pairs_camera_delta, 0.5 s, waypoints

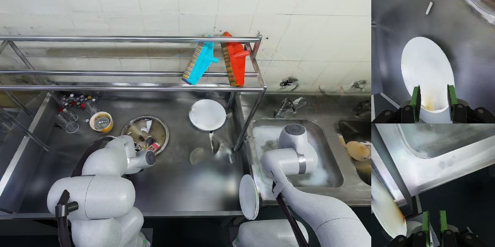R 469 243 1006, 21 65 73, 94 7 -33, 15. L -396 240 1210, -68 22 70, 73 34 60, 39. Camera 1250, 0 -57 -82

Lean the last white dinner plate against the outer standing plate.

R: position x=+65 y=-18 z=-4 rotation rx=+5.9 ry=+3.2 rz=+7.4 grip=-1 | L: position x=+4 y=+61 z=+35 rotation rx=-2.2 ry=-8.0 rz=+3.3 grip=-7
